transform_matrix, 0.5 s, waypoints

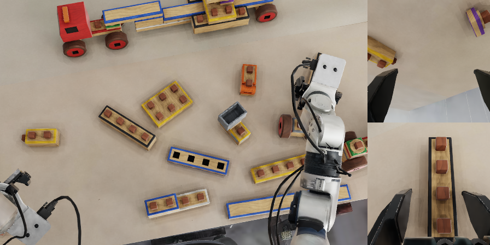R 420 -303 45, 64 -28 -72, -39 -92 2, 55. L 234 328 112, 31 24 -92, -66 75 -3, 80. Camera 70 17 929, 31 -3 -95, -10 -100 0
right matrix: 0.665 -0.393 0.636 0.420 -0.272 -0.920 -0.283 -0.303 0.696 0.015 -0.718 0.045; gripper: 0.055
left matrix: -0.686 -0.658 0.311 0.234 -0.614 0.753 0.237 0.328 -0.391 -0.028 -0.920 0.112; gripper: 0.080

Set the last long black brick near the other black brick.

right matrix: 0.637 -0.421 0.645 0.423 -0.291 -0.907 -0.304 -0.315 0.714 0.006 -0.701 0.038; gripper: 0.056
left matrix: -0.686 -0.659 0.309 0.234 -0.615 0.752 0.238 0.328 -0.389 -0.027 -0.921 0.111
